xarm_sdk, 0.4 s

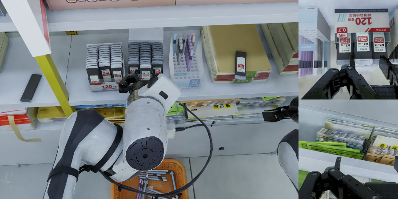R 359 -376 37, 50 -2 -87, -17 98 -13, 85. L 457 19 111, 88 -3 -48, 4 100 1, 45. Camera -3 33 718, 52 -3 -85, -6 -100 0
right.set_servo_cartesian([359.0, -375.8, 37.1, -171.6, 28.9, -165.8])
right.set_gripper_position(824)
left.set_servo_cartesian([457.2, 19.1, 110.9, 179.1, 61.5, 177.0])
left.set_gripper_position(439)

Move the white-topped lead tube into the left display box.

right.set_servo_cartesian([366.0, -362.5, 48.0, -161.2, 23.4, -148.1])
right.set_gripper_position(440)
left.set_servo_cartesian([474.6, 17.0, 101.8, 179.0, 62.0, 177.0])
left.set_gripper_position(443)
